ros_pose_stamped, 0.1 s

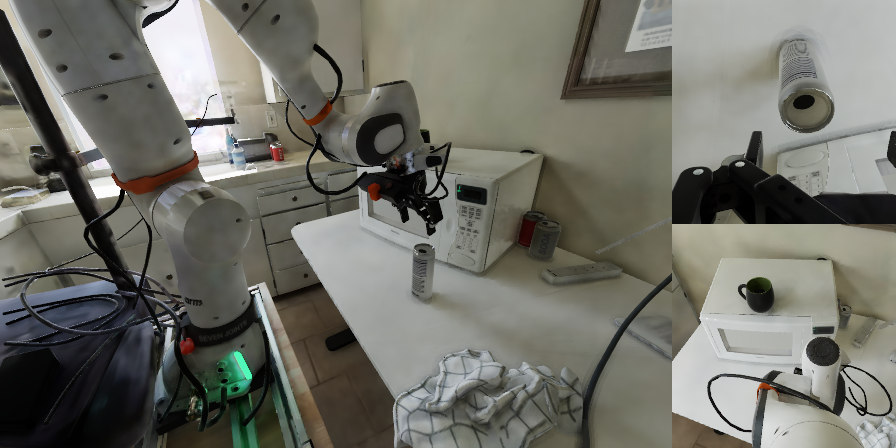R 484 3 223, 28 1 -96, -3 100 0, 88. Camera 52 -469 537, 36 83 -42, 90 -43 -9
pose: {position: {x: 0.4840, y: 0.0026, z: 0.2232}, orientation: {x: -0.016, y: 0.990, z: 0.002, w: 0.140}}
gripper: {position: 0.0876}

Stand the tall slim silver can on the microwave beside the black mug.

pose: {position: {x: 0.4448, y: -0.0001, z: 0.2160}, orientation: {x: 0.002, y: 0.993, z: 0.000, w: 0.119}}
gripper: {position: 0.0871}
